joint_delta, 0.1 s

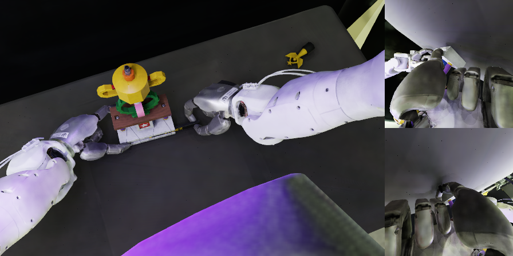R joints 98 -25 -59 79 -49 -31 0, 489 -95 11, -2 50 -87, -100 2 3, 4, tips -25 -90 193, -21 -98 190, -14 -76 99, 6 -79 90, 22 -88 79. L joints 81 -27 -40 56 -49 -17 22, 532 78 20, -6 -64 -77, 100 -10 1, 70, tips -54 58 199, -52 142 199, -18 73 100, 1 74 93, 22 80 85. Camera 187 29 789, 35 -14 -93, -37 -93 0

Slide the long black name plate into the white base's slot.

R498505503498501502500496t500500500 L500500500500500500500457i500500500r500500500
